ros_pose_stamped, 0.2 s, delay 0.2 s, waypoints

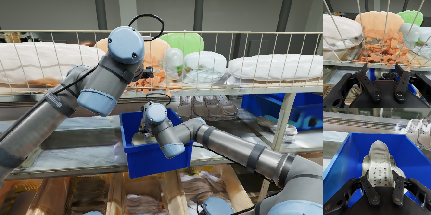R 316 -10 156, 76 1 -65, 7 -100 7, 74. L 205 64 452, 91 1 -41, 3 -100 5, 88. Camera -456 39 586, 92 -12 -36, -13 -99 0
right_pose: {position: {x: 0.3155, y: -0.0102, z: 0.1560}, orientation: {x: 0.907, y: 0.046, z: 0.419, w: 0.017}}
right_gripper: {position: 0.0736}
left_pose: {position: {x: 0.2047, y: 0.0641, z: 0.4521}, orientation: {x: 0.840, y: 0.027, z: 0.542, w: 0.013}}
left_gripper: {position: 0.0876}

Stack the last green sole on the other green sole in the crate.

right_pose: {position: {x: 0.3344, y: 0.0417, z: 0.0980}, orientation: {x: 0.950, y: 0.059, z: 0.306, w: -0.021}}
right_gripper: {position: 0.0337}
left_pose: {position: {x: 0.2048, y: 0.0639, z: 0.4518}, orientation: {x: 0.844, y: 0.028, z: 0.536, w: 0.014}}
